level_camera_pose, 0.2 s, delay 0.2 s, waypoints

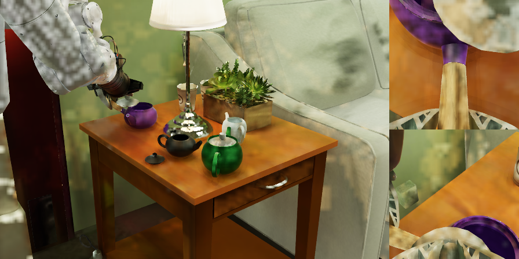R -210 472 1413, 16 58 80, 98 0 -20, 17. L -271 520 1479, 25 97 1, -42 12 -90, 21. Camera 576, 0 38 92, 100 0 0
R448618603516558580598500480017 L432630620525597501458512410021

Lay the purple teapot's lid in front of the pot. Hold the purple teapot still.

R435625597507557582600500492000 L432630620525597501458511410000
